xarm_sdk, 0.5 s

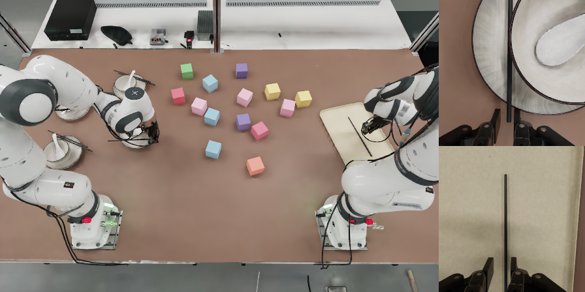R 371 -724 74, 0 2 -100, 26 -97 -2, 23. L 347 303 36, 0 -1 -100, 100 6 0, 18. Camera -242 -7 1119, 45 0 -89, 0 -100 0
right.set_servo_cartesian([370.8, -724.4, 74.0, -178.9, -0.2, 15.0])
right.set_gripper_position(230)
left.set_servo_cartesian([347.3, 302.8, 36.3, -179.8, 0.3, 93.4])
left.set_gripper_position(175)

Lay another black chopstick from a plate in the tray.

right.set_servo_cartesian([371.4, -725.4, 74.0, -179.1, 0.0, 14.7])
right.set_gripper_position(238)
left.set_servo_cartesian([349.9, 300.9, 36.1, -179.8, 0.3, 92.9])
left.set_gripper_position(180)
